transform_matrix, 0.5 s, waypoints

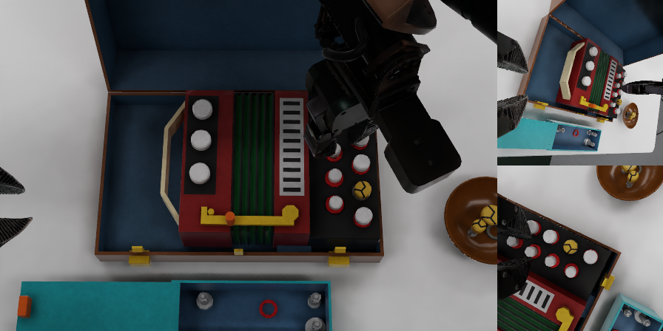R 486 -86 93, 1 -1 -100, -47 88 -1, 23. L 380 248 155, 23 -70 -68, -95 -32 1, 29. Camera 159 0 861, 36 2 -93, 3 -100 -1
right matrix: -0.884 -0.467 0.007 0.486 -0.467 0.884 -0.006 -0.086 -0.003 -0.009 -1.000 0.093; gripper: 0.023
left matrix: 0.223 -0.947 0.233 0.380 -0.642 -0.322 -0.695 0.248 0.733 0.006 -0.680 0.155; gripper: 0.029

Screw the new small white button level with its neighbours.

right matrix: -0.250 -0.968 0.010 0.488 -0.968 0.250 0.006 -0.083 -0.009 -0.008 -1.000 0.097; gripper: 0.024
left matrix: 0.222 -0.947 0.233 0.380 -0.643 -0.322 -0.695 0.248 0.733 0.004 -0.680 0.155; gripper: 0.030
